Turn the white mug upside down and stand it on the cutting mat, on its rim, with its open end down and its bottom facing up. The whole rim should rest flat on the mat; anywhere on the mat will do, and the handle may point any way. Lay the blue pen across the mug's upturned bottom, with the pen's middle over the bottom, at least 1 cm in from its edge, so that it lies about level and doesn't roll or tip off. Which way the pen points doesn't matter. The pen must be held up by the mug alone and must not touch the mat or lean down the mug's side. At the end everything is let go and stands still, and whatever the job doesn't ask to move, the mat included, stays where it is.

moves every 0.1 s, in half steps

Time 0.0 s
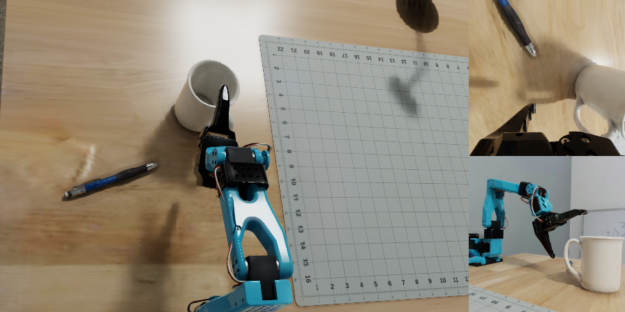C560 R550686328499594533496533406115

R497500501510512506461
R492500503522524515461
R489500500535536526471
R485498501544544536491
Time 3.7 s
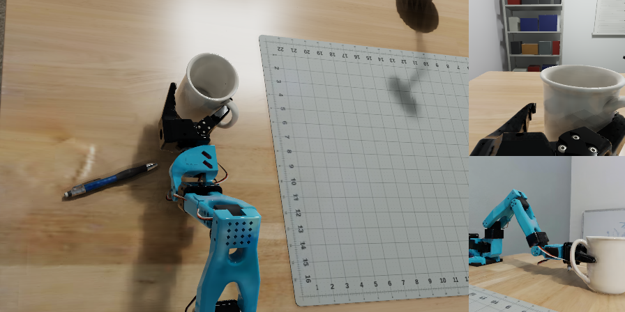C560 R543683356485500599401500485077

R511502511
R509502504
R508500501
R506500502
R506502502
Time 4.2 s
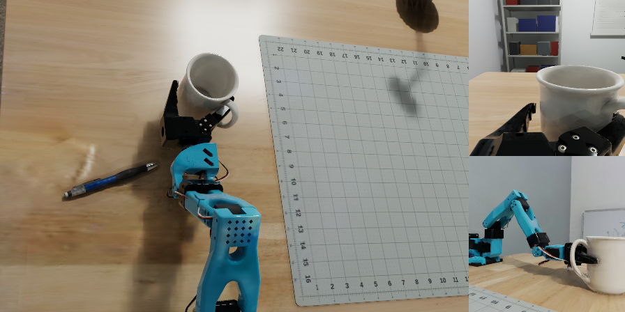C560 R544683357486500599401500486077

R506502500
R504500500
hold
hold
hold
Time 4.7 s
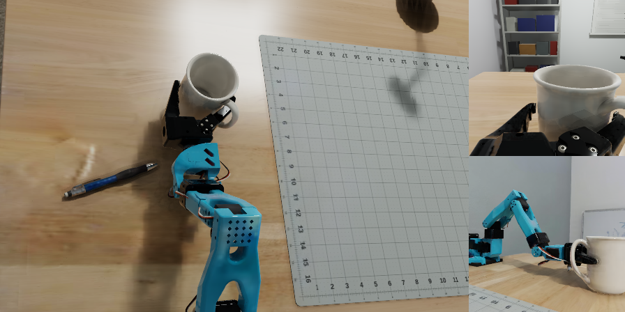C560 R545683357486500599401500486077

R501500503500500500460
R504500506502502501460
R500500504500500500460
R499500502500500500460
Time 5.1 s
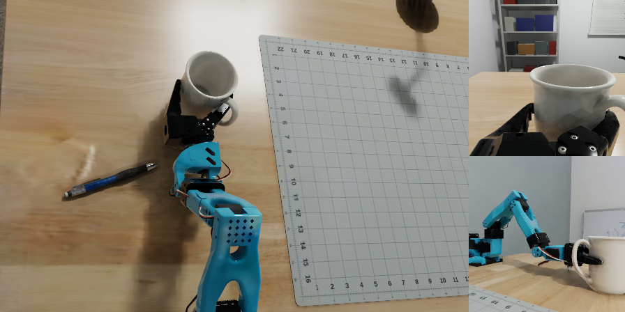C560 R545683357487500599401500487071

R500498500500500500460
hold
R503474503501500492490
R506450507502502484490
R531444508507510453490
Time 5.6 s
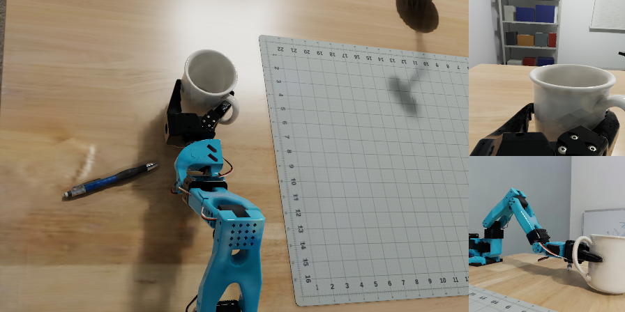C560 R546683357488510599402517487071

R554438510515516427490
R580444509516522420490
R587446508515524422490
R587444503513522421490
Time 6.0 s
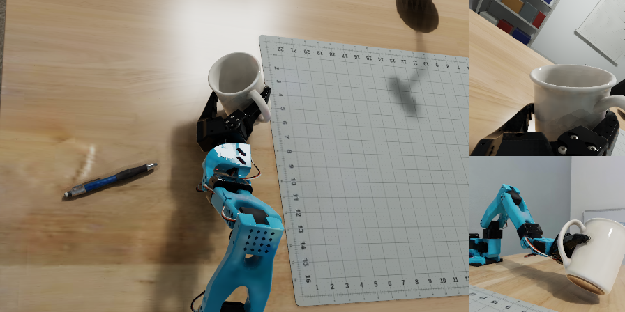C560 R562683357505515599423563494071

R588442500513524421490
R592444495509524422490
R592446488504526422490
R589448485500524423490
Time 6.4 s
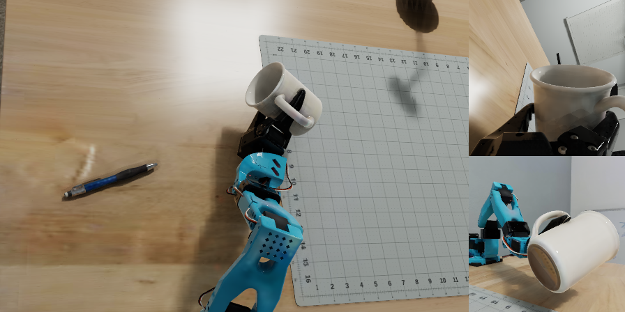C560 R580682354525515596468594494071

R586448482496524421490
R582450470492524420490
R577450461490524421490
R569452443486524424490
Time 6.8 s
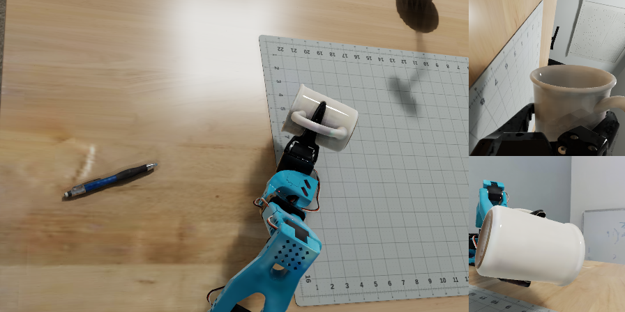C560 R596682346544516589518595474071

R561452431484524425490
R549456422479524426490
R540460417477524427490
R532466418472522429490
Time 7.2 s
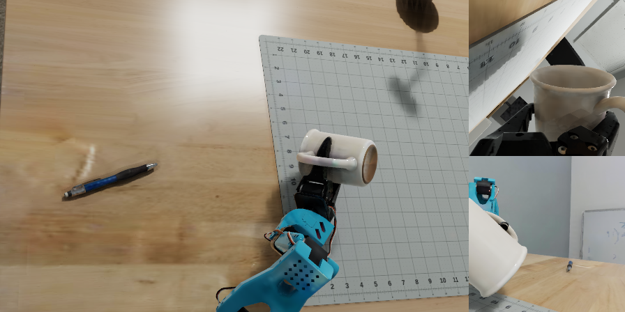C560 R605682329561514578554566447071

R527468418468524428490
R523476428461522429490
R522484438456520430490
R519502462468514445490
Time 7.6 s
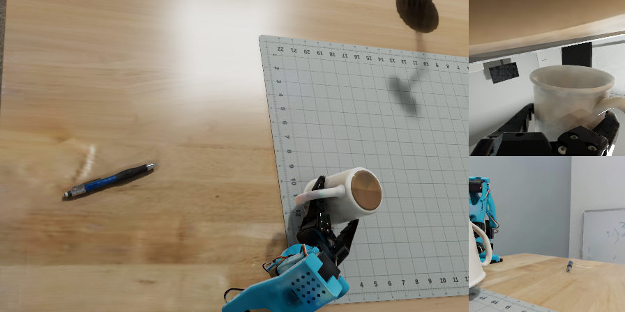C560 R610683314574508567566511425071

R518522481481508461490
R508524495491504479490
R506504502502500488490
R504504501502500494490
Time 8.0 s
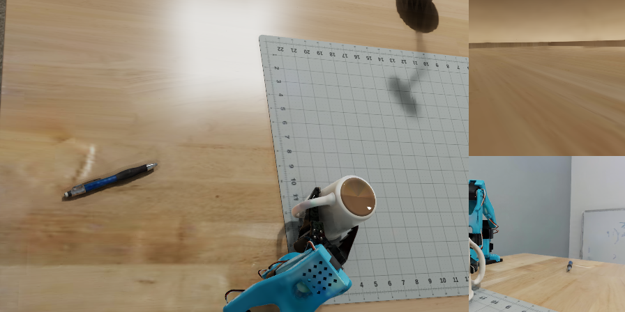C560 R611686313575504566566502425071

R506500502
hold
hold
hold
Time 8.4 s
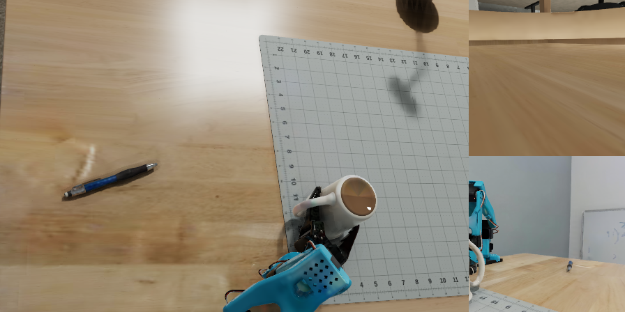C560 R611686314575502566566501425071

hold
R500498494500502500514
R501498487499504502507
R498498465495510509505
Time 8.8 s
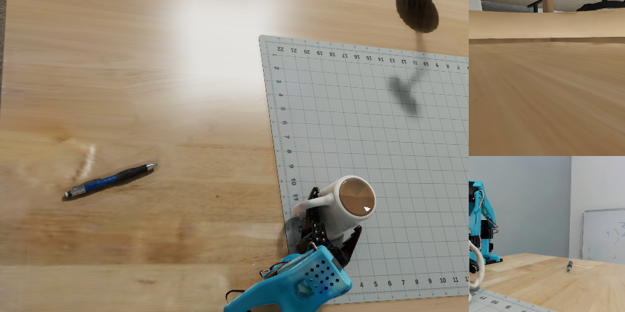C560 R612687312577504564564501423078

R494498448491514514500
R488488437491518514500
R478478434491518512500
R468474462487508527500
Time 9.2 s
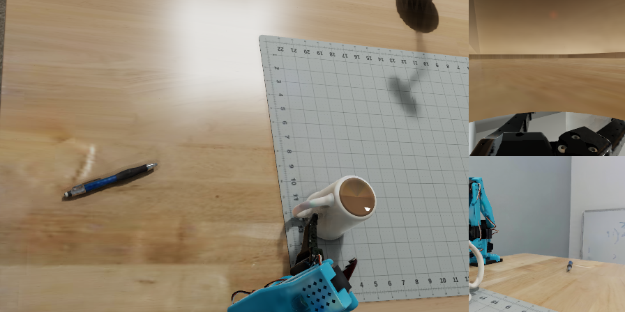C560 R609685300582518554554501416077

R453480484485496539500
R453480495487494540500
R445484494485492544500
R443486491487492540500
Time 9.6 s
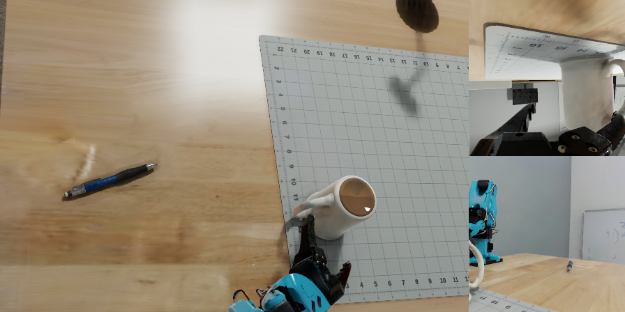C560 R604683298577538552554504416077

R415484508502484546500
R391484527519476552500
R371498551515470572500
R358510570508466586500
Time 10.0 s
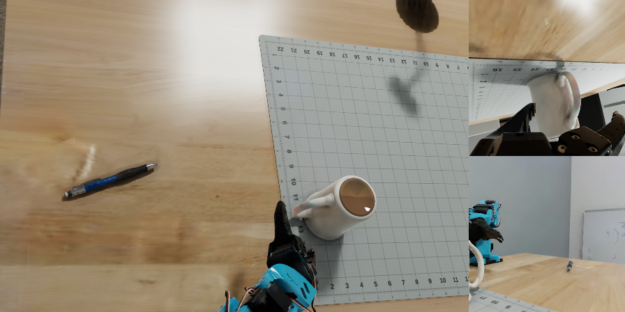C560 R587683303551560561558529423077

R365516566495468580500
R383520554486476563500
R381532531472482556500
R376528521466486549500
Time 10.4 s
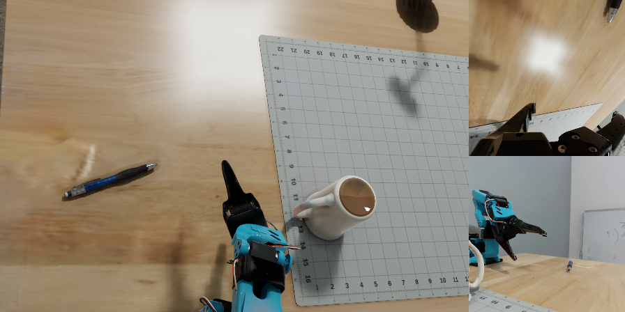C560 R562686314510580559549547427077

R375520514455488539500
R374514510449492527500
R375510512447494514500
R376508517452496503500
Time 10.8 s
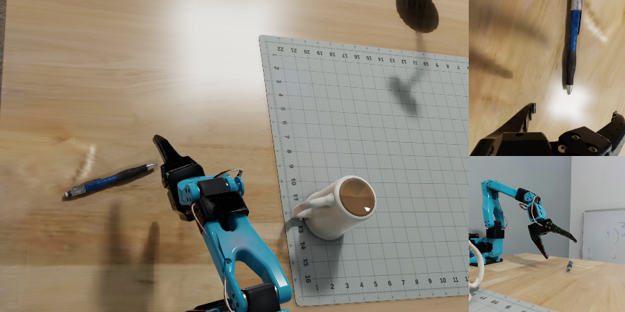C560 R537688317493596528544528415077

R401506513465498495500
R425504506475498493500
R461504500487498495500
R484504496
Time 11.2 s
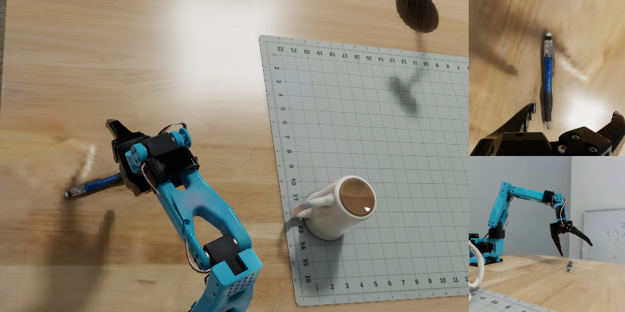C560 R525689319495599514546514412077

R498502495
R498502495
R498502495
R498502495
R498500495
hold
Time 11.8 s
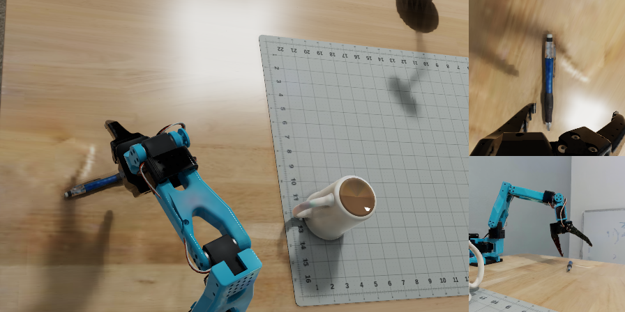C560 R525689319495599513546514412077

hold
hold
R497512501498500499460
R495524502498500499460
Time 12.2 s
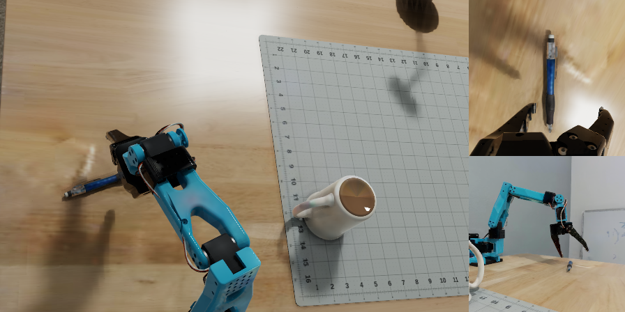C560 R525691319497599511546511412046

R492532505500500500465
R491534507502500501484
R494530504500500500494
R496522505
